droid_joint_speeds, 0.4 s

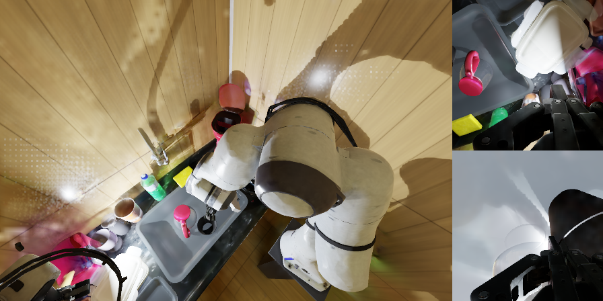R joints 24 23 -2 -145 96 156 -122, 385 -101 71, 8 45 -89, -77 60 23, 3. L joints -10 -40 9 -155 2 126 21, 382 263 405, 19 -9 -98, 43 91 0, 0. Camera 150 0 921, 43 -43 -79, -71 -70 0

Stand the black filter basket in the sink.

[-0.01, 0.00, 0.01, 0.00, 0.00, 0.00, 0.00, 1.00, 0.00, 0.00, 0.00, 0.00, 0.00, 0.00, 0.00, 1.00]
